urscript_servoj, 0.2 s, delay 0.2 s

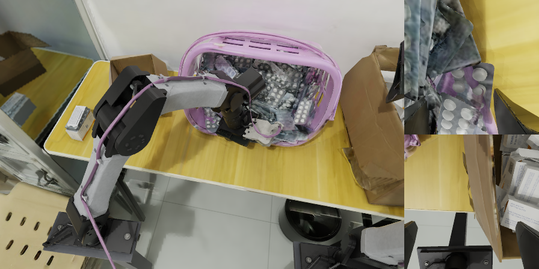R joints -12 85 110 -87 -4 -9, 276 -359 313, 47 -2 -88, -3 -100 0, 87. L joints -45 126 95 -43 10 69, 340 -23 30, 8 -33 -94, -89 40 -21, 49. Camera -121 17 716, 54 7 -84, 12 -99 0
servoj([-0.2014, 1.4896, 1.9196, -1.5133, -0.0763, -0.1543]) # right
rq_move(0) # right
servoj([-0.7796, 2.1911, 1.6639, -0.7472, 0.1783, 1.2103]) # left
rq_move(112) # left

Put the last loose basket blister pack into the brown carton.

servoj([-0.7784, 2.1883, 1.6625, -0.7547, 0.1815, 1.2105]) # left
rq_move(237) # left
